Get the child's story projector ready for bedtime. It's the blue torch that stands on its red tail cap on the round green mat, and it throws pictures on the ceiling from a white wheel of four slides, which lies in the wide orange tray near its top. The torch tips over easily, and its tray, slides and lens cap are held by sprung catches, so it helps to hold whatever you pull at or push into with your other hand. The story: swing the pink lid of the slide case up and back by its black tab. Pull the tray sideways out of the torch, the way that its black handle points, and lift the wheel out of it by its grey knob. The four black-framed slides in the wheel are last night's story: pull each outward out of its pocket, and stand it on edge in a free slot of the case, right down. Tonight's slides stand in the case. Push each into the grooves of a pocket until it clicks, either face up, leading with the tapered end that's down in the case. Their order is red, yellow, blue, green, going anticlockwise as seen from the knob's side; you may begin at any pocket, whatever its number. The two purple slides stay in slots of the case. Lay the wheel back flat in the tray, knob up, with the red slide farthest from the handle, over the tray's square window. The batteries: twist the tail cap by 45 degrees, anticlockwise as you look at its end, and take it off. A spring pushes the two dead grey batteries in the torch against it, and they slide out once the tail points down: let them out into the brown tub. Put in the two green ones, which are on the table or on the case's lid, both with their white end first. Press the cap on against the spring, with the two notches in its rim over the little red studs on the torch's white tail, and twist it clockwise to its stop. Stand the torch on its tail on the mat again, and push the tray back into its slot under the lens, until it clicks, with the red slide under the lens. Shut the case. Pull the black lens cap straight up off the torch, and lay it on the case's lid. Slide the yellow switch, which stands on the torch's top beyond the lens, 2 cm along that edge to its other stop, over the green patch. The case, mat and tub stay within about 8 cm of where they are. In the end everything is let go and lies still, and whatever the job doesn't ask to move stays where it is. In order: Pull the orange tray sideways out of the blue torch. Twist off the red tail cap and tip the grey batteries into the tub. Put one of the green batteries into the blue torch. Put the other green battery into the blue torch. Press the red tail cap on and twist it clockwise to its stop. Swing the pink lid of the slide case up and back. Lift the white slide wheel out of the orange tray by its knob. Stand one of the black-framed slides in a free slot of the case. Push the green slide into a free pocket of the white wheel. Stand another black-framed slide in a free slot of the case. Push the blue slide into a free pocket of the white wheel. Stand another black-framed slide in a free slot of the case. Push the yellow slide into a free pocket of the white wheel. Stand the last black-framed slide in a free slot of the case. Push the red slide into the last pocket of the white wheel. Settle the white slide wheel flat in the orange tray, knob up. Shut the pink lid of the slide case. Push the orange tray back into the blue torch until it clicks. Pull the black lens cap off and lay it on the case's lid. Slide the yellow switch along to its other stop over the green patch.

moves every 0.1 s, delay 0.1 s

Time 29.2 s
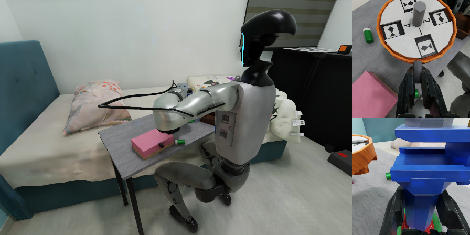C529 R511594455402506520520498598040e596592424 L507582409512566575599500484010e493542331

L503497499
L503497500
L503498501
L504498500
L504499500
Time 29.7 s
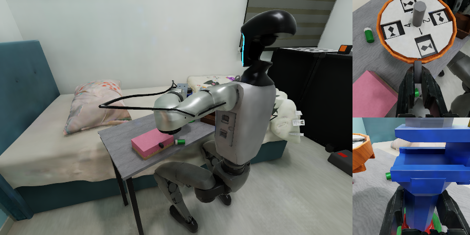C529 R511594455402506520520498598040e595592424 L507582409512565575599501484010e494542330

L504499500
L504498501
L503498501
L504498500
L504499500
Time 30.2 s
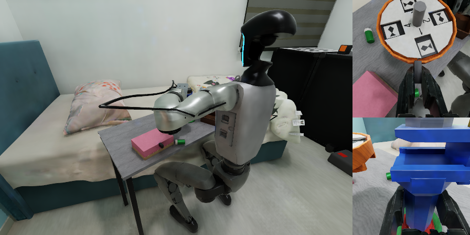C529 R511594455402506520520498598040e595592424 L507582409512565575599501484010e494542330

L504499500
L504498501
L504499500
L504499500
L504499500
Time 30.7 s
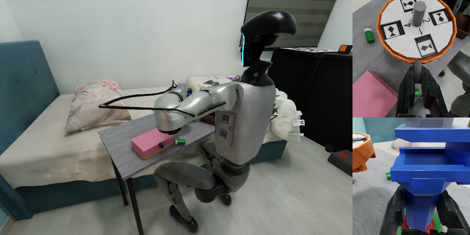C529 R511594455402506520519498598040e595592424 L507582409512565575599501484010e494542330

L504499500
L504499500
L503505499500501498491
L503510498499501496491
L503516496497500494491
L502516496497499494491
L502517497497499494491
L502517497497499494491
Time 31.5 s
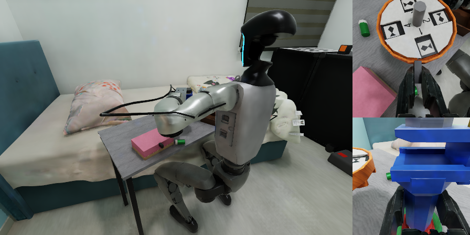C529 R511594455402506520519498598040e595592424 L507588407514567573599495486010e494545330

L503514497498500495491
L505514496498501497491
L508514496498503499491
L510516496498504500491
L510516496498504501491
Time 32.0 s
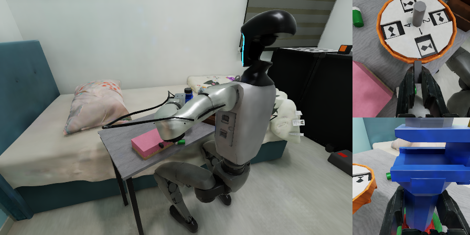C529 R511594455402506520519498598040e595592424 L508594406516569570599492486010e494549331

L510517496498504501491
L509517496498504500491
L510517495497504500491
L509513496498503500491
L513511497499505500491
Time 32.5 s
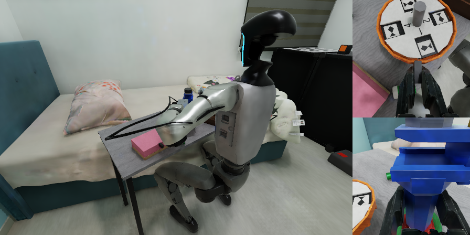C529 R511594455402506520519498598040e595592424 L510601405517572567598493483010e495553331

L516509499501506501491
L519510500502507501491
L520509500502508501491
L521508500502508500491e500507505
L521507501502508500491
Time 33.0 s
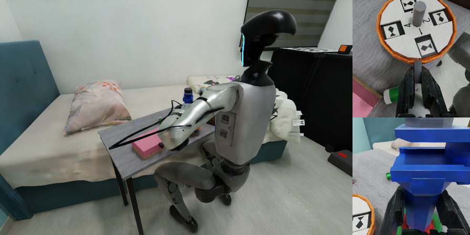C529 R511594455402506520519498598040e595592424 L515605405518572567597497476010e496557332

L521507500502508500491
L519507500502507500491
L517506501503506500491
L516504502504505499491
L515503502504505499491
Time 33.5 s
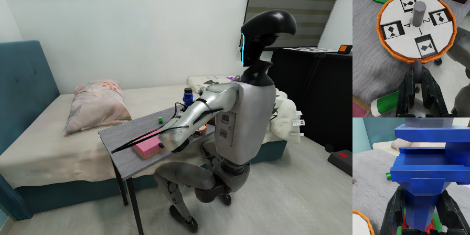C529 R511594455402506520519498598040e595592424 L520609405521571567595501469010e496560334

L515503502503505498491
L513504501502504498491
L510504500501504498491
L509504499501503498491
L509504499501503497491
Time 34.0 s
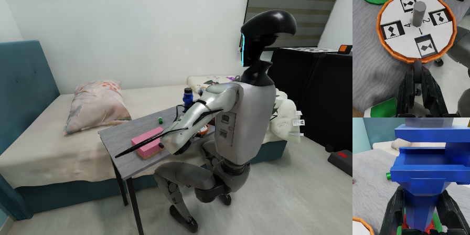C529 R511594455402506520519498598040e595592424 L521611406522570568594503467010e497563334

L510503500501503497491
L509503499501502497491
L510501499501502497491
L509500500501502497491
L510501499501503497491
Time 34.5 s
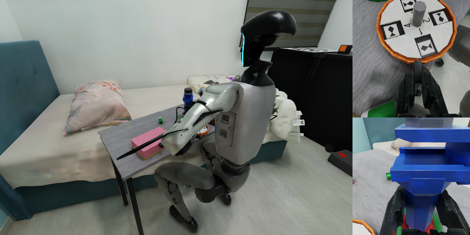C529 R511594455402506520519498598040e595592424 L521613406522570568594502467010e497564334

L509502499501503498491
L509502498501503498491
L509502498500502498491
L509503497499502497491e498499502
L509503497499502497491e498499502
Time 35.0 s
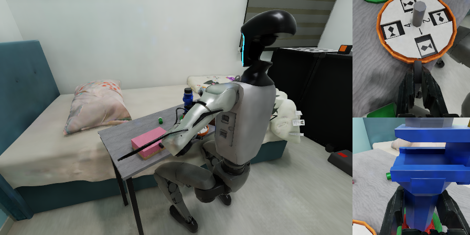C529 R511594455402506520519498598040e595592424 L521614407522568570594503467010e498564335

L508504496499502497491
L508505495498502497491
L508505495498502497491
L508506495498502498491
L508506494498502498491
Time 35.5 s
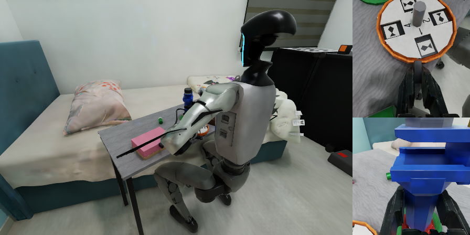C529 R511594455402506520519498598040e595592424 L522614408523567570594503466010e497564335

L507507494498502498491
L507506493497502498491
L507506493497501498491
L507506493496501499491
L507506493496501499491
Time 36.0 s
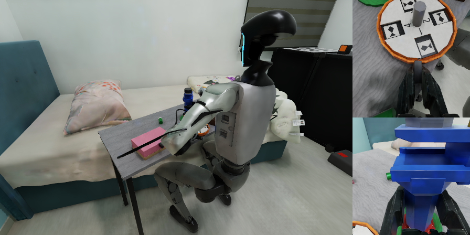C529 R511594455402506520519498598040e595592424 L522614408524566571594502466010e497565335

L507506492496502499491
L507505493497502498491
L507505493497502498491
L506506492497502498491
L506506492496502499491
L506506492496501499491
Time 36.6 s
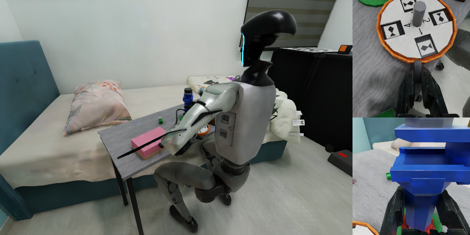C529 R511594455402506520519498598040e595592424 L522614408524566571594502466010e497565335

L506506492496501499491
L507505493497501498491
L507505492497502498491
L506506492497502499491
L506506492496502499491
L506506492496501499491
L506506492496501498491
L507506492497501498491
L506506492497501498491
L506508492496501498491
L506509492496502499491
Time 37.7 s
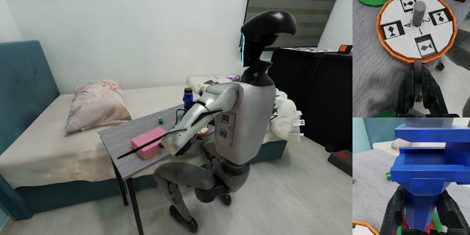C529 R511594455402506520519498598040e595592424 L522614408524566571594502466010e497565335

L506510492496502499491
L506510492496502499491
L506510492496502499491
L506510491496501499491
L506510491495501499491
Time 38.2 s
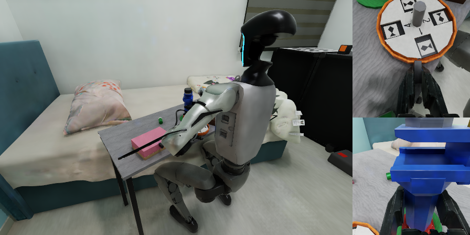C529 R511594455402506520519498598040e595592424 L522614409525565572594502466010e498565335

L506509491495501499491
L505509490495501499491
L505509490495501499491
L505509490495501499491
L505510490495501499491
L505509490495501499491
L505509490495501499491
L505509490495501499491
L505509490495501499491
L505509490495501499491
L505509491495502500491
L504508491495501500491
L504508491495501500491
L504508491495501500491
L504508491495501499491
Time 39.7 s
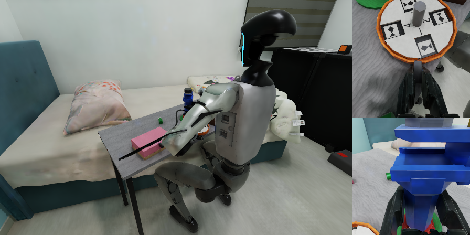C529 R511594455402506520519498598040e595592424 L523614409524564572594503466010e498566336

L504509491495501499491
L504508491495501499491
L504508491495501499491
L504508491495501499491
L504509491495501499491
R500494500 L504509491495502499527
R500488500499499500490 L504509491495502499527
R500482500 L505504494498501499520
R501477502499500502490 L502503495
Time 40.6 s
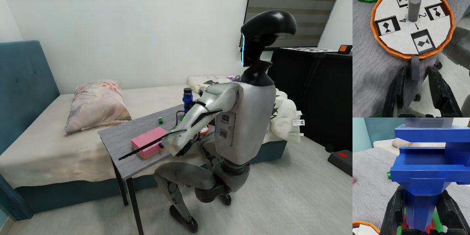C529 R511594454402510518518499598040e596591425 L523616408526567570594501465035e498565335

R501477504500501504490 L502503495
R500476507499502506490 L502497494
R499476508497501507490 L501492493
R499477508495501508490 L502486493
R499477508495501508490 L504482495
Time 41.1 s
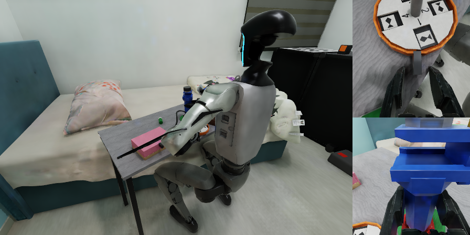C529 R511591454402511517517506598040e596590426 L521615405523570568594502466036e497564335

R499479507496501508490 L506481498502502497500
R498480508495501508490 L505482502503502499540
R497480509493501508490 L504481505505503501540
R497480510492501509490 L502480506506503502530
R498481509493501509490 L502481506506503502510
